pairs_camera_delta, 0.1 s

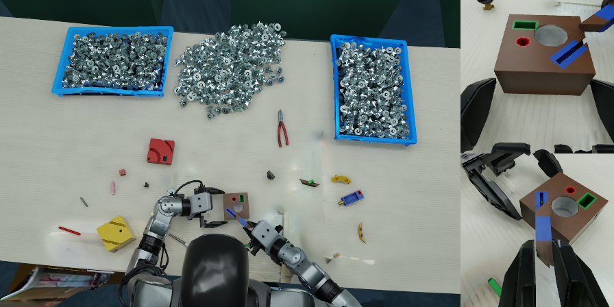R 51 204 1096, -66 -37 65, 65 -71 26, 13. L -22 158 1148, 90 7 43, 8 95 -31, 82. Camera 1158, 1 -31 -95

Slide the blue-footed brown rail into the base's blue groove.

R: position x=+0 y=+0 z=+0 grip=-13 | L: position x=+8 y=+0 z=+1 rotation rx=+0.6 ry=+0.2 rz=+0.1
